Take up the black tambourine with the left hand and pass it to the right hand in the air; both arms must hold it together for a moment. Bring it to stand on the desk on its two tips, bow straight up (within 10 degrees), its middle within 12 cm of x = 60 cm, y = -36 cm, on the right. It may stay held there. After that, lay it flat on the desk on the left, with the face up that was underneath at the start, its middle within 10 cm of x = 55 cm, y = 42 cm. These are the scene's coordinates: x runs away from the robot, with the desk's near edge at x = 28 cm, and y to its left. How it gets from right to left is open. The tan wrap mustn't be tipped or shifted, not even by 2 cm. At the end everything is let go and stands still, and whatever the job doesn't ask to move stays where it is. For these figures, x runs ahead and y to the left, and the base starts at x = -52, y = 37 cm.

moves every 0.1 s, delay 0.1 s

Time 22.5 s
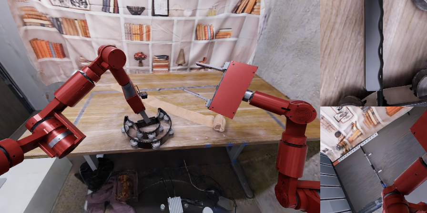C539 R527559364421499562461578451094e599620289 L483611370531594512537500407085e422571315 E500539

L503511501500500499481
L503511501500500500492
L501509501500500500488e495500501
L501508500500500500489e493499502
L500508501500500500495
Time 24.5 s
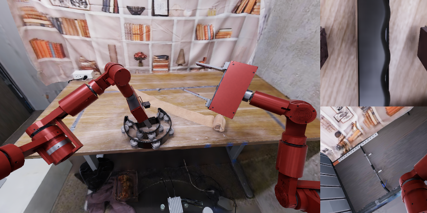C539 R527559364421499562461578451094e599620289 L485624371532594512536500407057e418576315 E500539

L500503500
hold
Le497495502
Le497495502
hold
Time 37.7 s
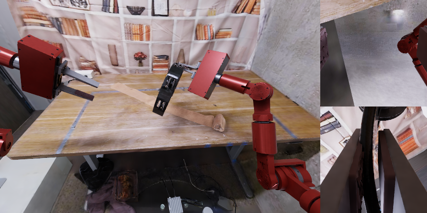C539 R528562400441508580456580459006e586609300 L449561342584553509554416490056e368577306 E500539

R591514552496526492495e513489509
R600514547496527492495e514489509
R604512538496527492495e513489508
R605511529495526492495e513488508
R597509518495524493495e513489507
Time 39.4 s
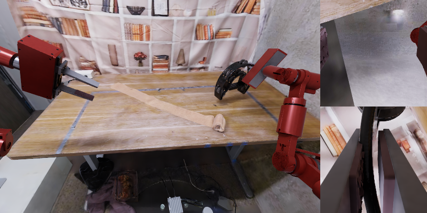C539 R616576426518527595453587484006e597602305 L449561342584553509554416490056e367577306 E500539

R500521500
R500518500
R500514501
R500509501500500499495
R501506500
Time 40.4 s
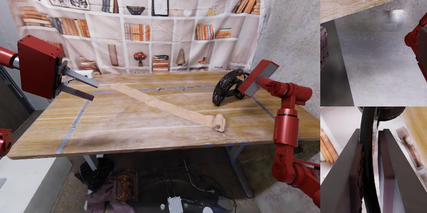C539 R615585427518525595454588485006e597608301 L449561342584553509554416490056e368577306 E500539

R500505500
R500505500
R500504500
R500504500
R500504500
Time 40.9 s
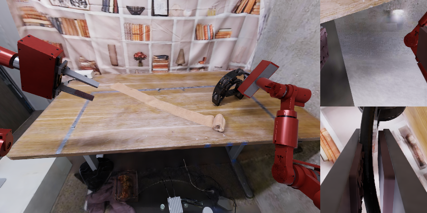C539 R615585427518524595454588487006e597608301 L449561342584553509554416490056e367577306 E500539

R500503499
R500503499
R500503500
R500502500
R500502499
R500502499
R500502500
R500503500
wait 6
R500491499
R500482500
R500478500
R500476500
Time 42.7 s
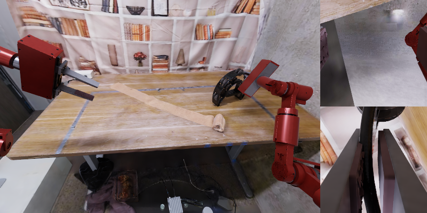C539 R615584427518528594455587482006e597607302 L449561342584553509554416490056e367577306 E500539

R500484500
R500493500
R500497500
R501497500
R501497500
R500497500
R500497500
hold
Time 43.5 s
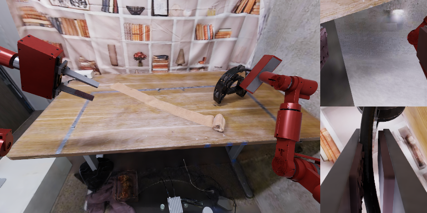C539 R616580427518528594455587483006e597604304 L449561342584553509554416490056e368577306 E500539

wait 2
R492497501500499499495e497498501
R471491502500494496495e492498502
R443484503502487492495e485497502
R416476501504481489495e478497501
R394469495506477487495e473495501
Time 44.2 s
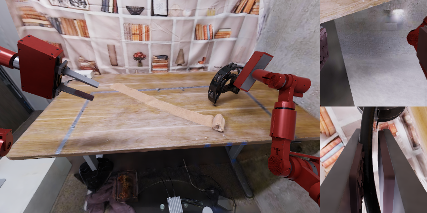C539 R594574427504523597468592479006e591603304 L449561342584553509554416490056e367577306 E500539

R381464486508475485495e470494501
R372461475510473483495e468493499
R370459462513471482495e466493498
R371459449515471483495e466493495
R380461440516473484495e468492495
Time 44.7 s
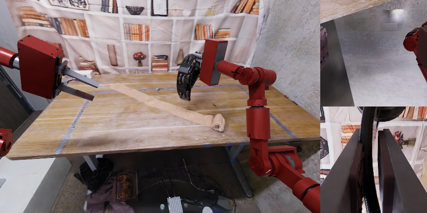C539 R525553411459509591508600494006e575600304 L449561342584553509554416490056e368577306 E500539

R393465435517476485495e470492494
R408470435516479487495e473493493
R428476441514482490495e479493494
R447481452512486492495e485495495
R471490473507493496495e491497497
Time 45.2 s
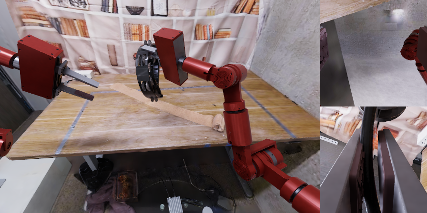C539 R480538379428499570525593527006e562597301 L449561342584553509554416490056e368577306 E500539

R490496490503498498495e497499499
R499499498
hold
hold
hold
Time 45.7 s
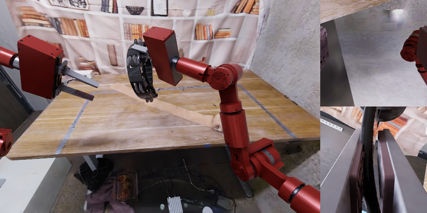C539 R477537376427498568525592529006e560596301 L449561342584553509554416490056e367577306 E500539

B504503504
B507508509
B509511512
B510514514
B510515515
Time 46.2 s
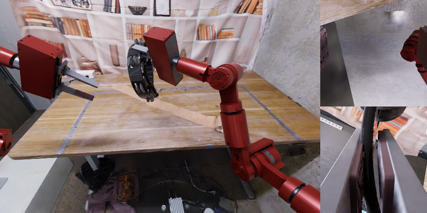C539 R478537377427498569526592530006e561596300 L449561342584553509554416490056e367577306 E500539

B511516515
B511516515
B511516515
B511516514
B510515514
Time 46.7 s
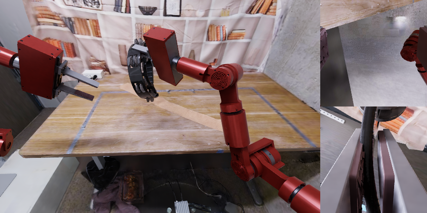C539 R478537377427498569526592530006e561596300 L449561342584553509554416490056e368577306 E500539

B510515515
B510515515
B511515515
B511516515
B511516514
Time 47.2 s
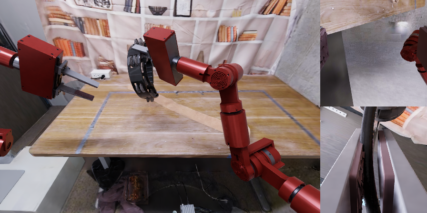C539 R478537377427498569526592530006e561596300 L449561342584553509554416490056e367577306 E500539

B511516515
B510515515
B510515515
B510515515
B511515515
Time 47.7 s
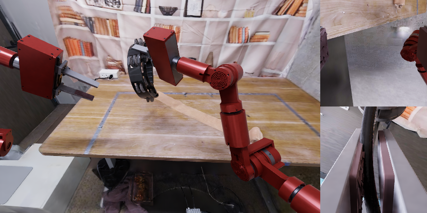C539 R478537377427498569526592530006e561596300 L449561342584553509554416490056e367577306 E500539

B511516515
B511516515
B511516514
B511515514
B511515514
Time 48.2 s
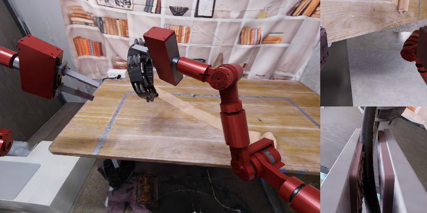C539 R478537377427498569526592530006e561596300 L449561342584553509554416490056e367577306 E500539

B510515515
B510515515
B510515515
B511515515
B511515515
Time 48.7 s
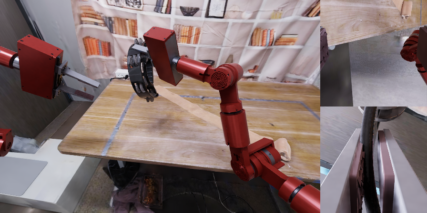C539 R478537377427498569526592530006e561596300 L449561342584553509554416490056e367577306 E500539

B511516515
B511516515
B510516515
B510515515
B510515515
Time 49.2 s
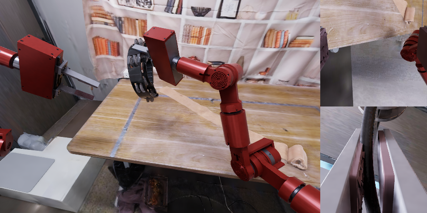C539 R478537377427498569526592530006e561596300 L449561342584553509554416490056e368577306 E500539

B511515514
B511515515
B511515515
B511515515
B511515515
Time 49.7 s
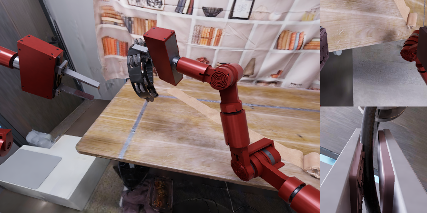C539 R478537377427498569526592530006e561596300 L449561342584553509554416490056e368577306 E500539

B511516514
B511516515
B508511511
B505507506
hold
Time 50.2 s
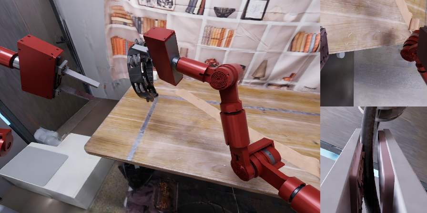C539 R478537377427498569526592530006e561596300 L449561342584553509554416490056e368577306 E500539

hold
hold
hold
R499502500e500500500
R498508501501499496495e501500500
R496516501502498491495e501499501
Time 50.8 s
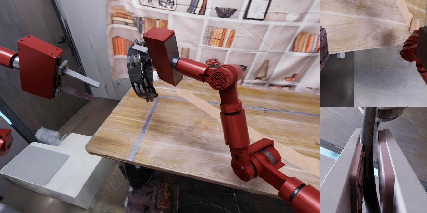C539 R477539376427499568528591531006e561597300 L449561342584553509554416490056e368577306 E500539

R495525500502498487495e501499501
R495532499503498483495e501499501
R494537498504496480495e502499501
R495542497504494478495e502499502
R497548495504492475495e502499502
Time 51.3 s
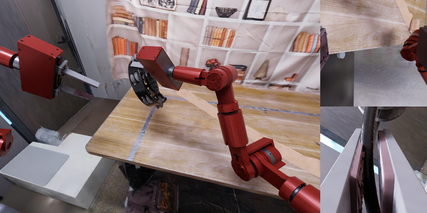C539 R474557375425520563554575540006e562597301 L449561342584553509554416490056e368577306 E500539

R499551492505490474495e503499502
R501551490506489474495e503500501
R504551488505487474495e503500501
R507552485505485474495e503499502
R509550483505484475495e504500502
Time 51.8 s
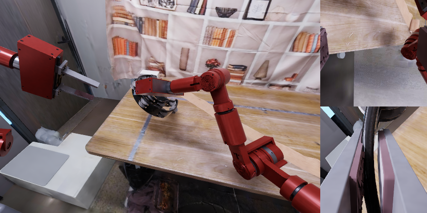C539 R476585369429551549570538561006e563597302 L449561342584553509554416490056e368577306 E500539

R511547482504483476495e503499502
R513542481503482479495e502499501
R515538481502482481495e502499501
R515533482502483483495e503499501
R514528483501484485495e502499501
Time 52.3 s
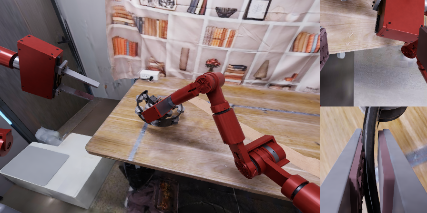C539 R483608359440574531554508584006e565597302 L449561342584553509554416490056e368577306 E500539

R512523485500487488495e502499501
R511518487500489491495e502500501
R509512491501491494495e502501500
R504507494500495496495e501500500
R501503498e500499500
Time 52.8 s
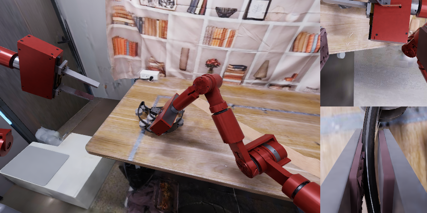C539 R489616353448583521538501593006e565597303 L449561342584553509554416490056e368577306 E500539

hold
hold
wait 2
R500507500
R500513500
R500514499
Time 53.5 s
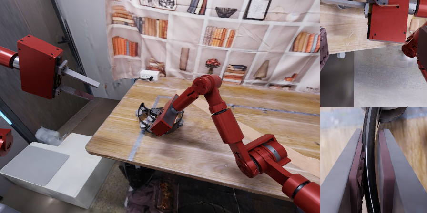C539 R488619353447583520537501593006e566598302 L449561342584553509554416490056e368577306 E500539

R500508499
R500505500
R500507500501500501495
R500507500
R500506500
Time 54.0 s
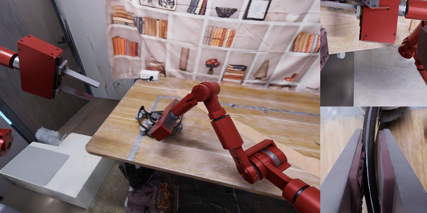C539 R488623353447582521537500593006e566601300 L449561342584553509554416490056e368577306 E500539

R500505500
R501505500
R501505500
R500505499
R500503499
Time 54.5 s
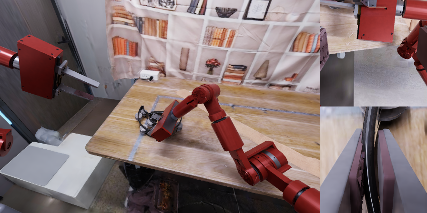C539 R488623354446581522537499593006e567602300 L449561342584553509554416490056e367577306 E500539

R501502499
hold
hold
R500501500499500500535
R500501500499500500535
R501501499500500500522
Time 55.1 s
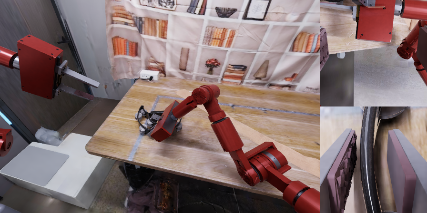C539 R488624354446581522537499593038e567603300 L449561342584553509554416490056e368577306 E500539

hold
hold
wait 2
R505491498
R510483496
R515477494
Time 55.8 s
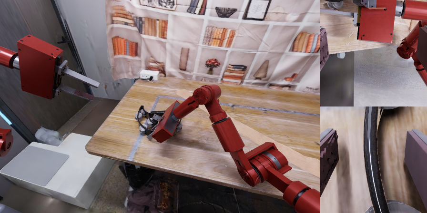C539 R490622352447582521537500593040e568602300 L449561342584553509554416490056e368577306 E500539

R518473493
R519471493
R518471493
R515476494
R513480495
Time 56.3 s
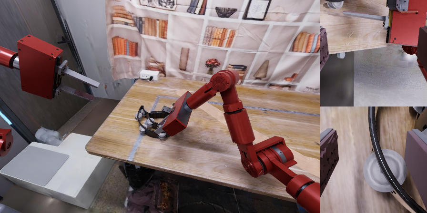C539 R500608349447582521537500593040e571598304 L449561342584553509554416490056e368577306 E500539

R507489497
R502496499
hold
hold
hold
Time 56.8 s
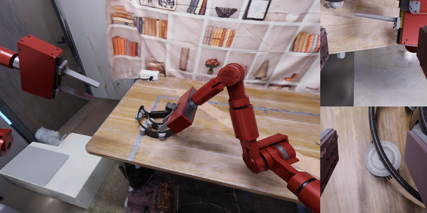C539 R501605348446582522537499593040e572596305 L449561342584553509554416490056e368577306 E500539

hold
hold
hold
hold
hold
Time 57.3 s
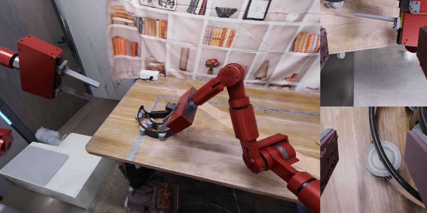C539 R501605348446582522537499593040e572596305 L449561342584553509554416490056e368577306 E500539

hold
hold
hold
hold
hold
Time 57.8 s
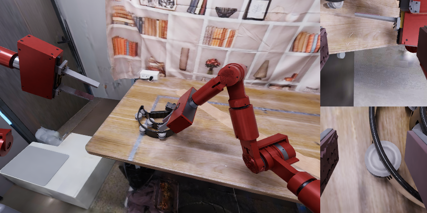C539 R501605348446582522537499593040e572596305 L449561342584553509554416490056e368577306 E500539

done
